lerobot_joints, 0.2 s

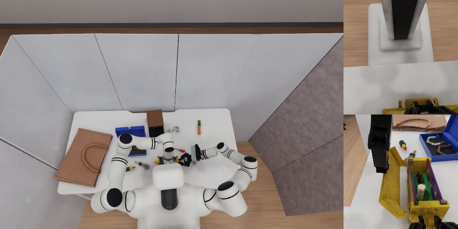R joints 36 87 29 57 -41 45 -109, 284 -81 52, 1 72 -69, 100 -2 0, 21. L joints -87 -103 -30 -75 90 -75 98, 208 3 115, -16 0 -99, 2 100 0, 19. Camera -106 12 1395, 49 -3 -87, -3 -100 2
{"right_j1.pos": 35.8, "right_j2.pos": 86.7, "right_j3.pos": 29.3, "right_j4.pos": 57.2, "right_j5.pos": -41.0, "right_j6.pos": 45.0, "right_j7.pos": -109.3, "right_grip.pos": 35, "left_j1.pos": -87.0, "left_j2.pos": -103.1, "left_j3.pos": -29.8, "left_j4.pos": -75.2, "left_j5.pos": 89.5, "left_j6.pos": -74.6, "left_j7.pos": 97.8, "left_grip.pos": 31}

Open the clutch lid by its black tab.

{"right_j1.pos": 34.5, "right_j2.pos": 80.5, "right_j3.pos": 30.3, "right_j4.pos": 61.4, "right_j5.pos": -40.0, "right_j6.pos": 47.3, "right_j7.pos": -108.9, "right_grip.pos": 35, "left_j1.pos": -88.2, "left_j2.pos": -101.3, "left_j3.pos": -31.1, "left_j4.pos": -76.5, "left_j5.pos": 88.5, "left_j6.pos": -75.9, "left_j7.pos": 97.4, "left_grip.pos": 44}
